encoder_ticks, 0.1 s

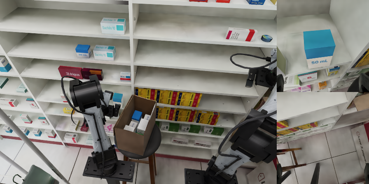R joints -32 81 100 -84 -8 -16, 259 -347 405, 44 -11 -89, -25 -97 -1, 98. L joints 28 108 20 52 36 20, 347 280 105, 85 -22 -48, -22 -97 6, 89. Camera -265 55 886, 68 8 -73, 12 -99 0
1678,2965,3191,1091,1952,1869,98,2364,3276,2277,2634,2460,2271,89

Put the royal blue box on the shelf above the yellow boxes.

1679,2962,3191,1093,1953,1870,98,2369,3358,2270,2811,2488,2256,88
